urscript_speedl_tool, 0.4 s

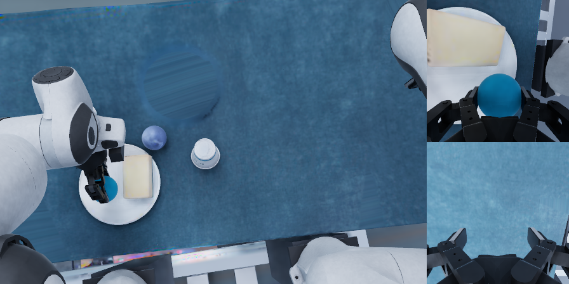R 366 692 317, 0 100 0, 17 0 -99, 85. L -256 910 101, 6 86 -50, 13 -50 -85, 53. Camera 994, 0 97 22, 100 0 0

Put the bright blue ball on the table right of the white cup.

speedl(in_tool([0.000, 0.000, 0.000, 0.00, 0.00, 0.00]), a=5) # right
rq_move(0) # right
speedl(in_tool([-0.001, -0.002, 0.000, 0.00, 0.00, 0.00]), a=5) # left
rq_move(214) # left
